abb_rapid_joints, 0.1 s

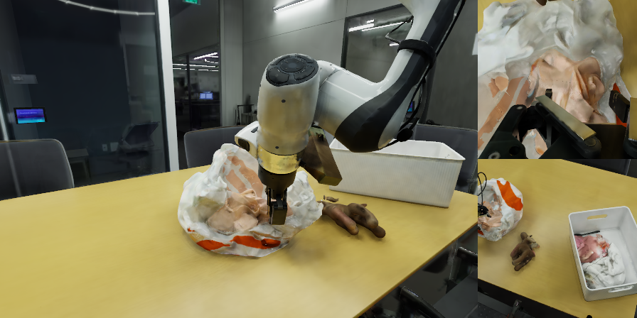R joints 3 16 30 -137 -77 143 34, 470 234 90, 46 -25 -85, -77 37 -52, 72. Camera 18 554 351, 86 -44 -26, -46 -89 0
MoveAbsJ [2.7,15.9,30.0,-137.1,-76.7,142.8,33.9], vmax, fine, tool0;
g_MoveTo 72.1;

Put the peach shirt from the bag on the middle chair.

MoveAbsJ [2.2,16.5,29.9,-137.0,-76.5,144.7,33.5], vmax, fine, tool0;
g_MoveTo 31.1;
